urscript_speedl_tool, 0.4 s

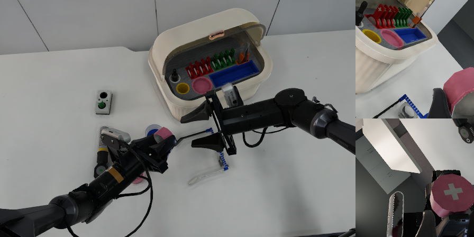R 33 652 285, -91 40 -6, 37 76 -53, 63. L -32 673 273, 68 17 71, 63 -62 -46, 47. Camera 896, 0 90 44, 100 0 0

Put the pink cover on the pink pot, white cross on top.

speedl(in_tool([0.000, 0.001, 0.001, 0.00, 0.00, 0.01]), a=5) # right
rq_move(92) # right
speedl(in_tool([0.000, 0.000, 0.000, 0.00, 0.00, 0.00]), a=5) # left
rq_move(146) # left
